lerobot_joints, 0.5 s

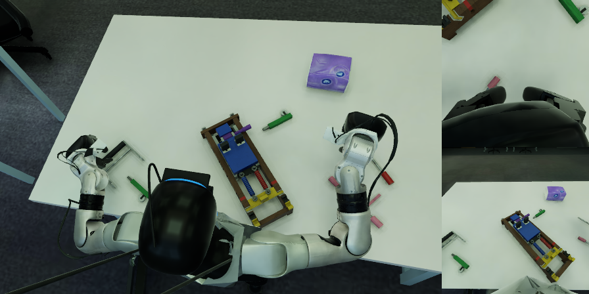R joints -30 -67 1 -7 -32 27 59, 314 -288 140, 0 30 -95, 100 -1 -1, 20, tips -28 72 128, -28 100 122, -56 44 53. L joints 12 55 24 -14 30 49 -37, 231 384 50, 30 -38 -88, 77 63 -1, 30, tips 24 63 123, 29 104 124, 53 40 49. Camera -98 -164 902, 42 21 -88, 20 -97 -14
{"right_j1.pos": -29.5, "right_j2.pos": -67.4, "right_j3.pos": 0.6, "right_j4.pos": -6.6, "right_j5.pos": -31.9, "right_j6.pos": 27.3, "right_j7.pos": 59.4, "right_grip.pos": 21, "right_thumb_x.pos": -28.1, "right_thumb_y.pos": 72.3, "right_thumb_z.pos": 127.7, "right_index_x.pos": -27.7, "right_index_y.pos": 99.9, "right_index_z.pos": 122.3, "right_middle_x.pos": -56.1, "right_middle_y.pos": 43.9, "right_middle_z.pos": 53.2, "left_j1.pos": 12.4, "left_j2.pos": 55.3, "left_j3.pos": 23.9, "left_j4.pos": -13.8, "left_j5.pos": 29.6, "left_j6.pos": 48.6, "left_j7.pos": -36.8, "left_grip.pos": 31, "left_thumb_x.pos": 24.1, "left_thumb_y.pos": 63.3, "left_thumb_z.pos": 122.5, "left_index_x.pos": 28.7, "left_index_y.pos": 104.3, "left_index_z.pos": 123.8, "left_middle_x.pos": 52.7, "left_middle_y.pos": 40.3, "left_middle_z.pos": 48.7}

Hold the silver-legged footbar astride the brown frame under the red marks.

{"right_j1.pos": -29.5, "right_j2.pos": -67.4, "right_j3.pos": 0.6, "right_j4.pos": -6.6, "right_j5.pos": -31.9, "right_j6.pos": 27.3, "right_j7.pos": 59.4, "right_grip.pos": 28, "right_thumb_x.pos": -27.9, "right_thumb_y.pos": 73.0, "right_thumb_z.pos": 127.6, "right_index_x.pos": -27.7, "right_index_y.pos": 99.8, "right_index_z.pos": 122.2, "right_middle_x.pos": -56.1, "right_middle_y.pos": 43.9, "right_middle_z.pos": 53.2, "left_j1.pos": 10.9, "left_j2.pos": 54.6, "left_j3.pos": 26.3, "left_j4.pos": -5.7, "left_j5.pos": 29.5, "left_j6.pos": 48.9, "left_j7.pos": -33.9, "left_grip.pos": 37, "left_thumb_x.pos": 23.9, "left_thumb_y.pos": 63.9, "left_thumb_z.pos": 122.5, "left_index_x.pos": 28.5, "left_index_y.pos": 103.7, "left_index_z.pos": 123.7, "left_middle_x.pos": 52.7, "left_middle_y.pos": 40.3, "left_middle_z.pos": 48.7}
